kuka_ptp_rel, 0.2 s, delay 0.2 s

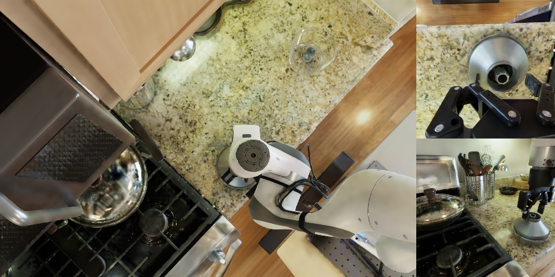R joints 1 -6 25 -148 3 144 23, 397 190 87, 0 0 -100, 0 100 0, 78. Camera 403 317 1343, 9 -9 -99, -69 -72 0

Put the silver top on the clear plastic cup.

GRIP(24.3)
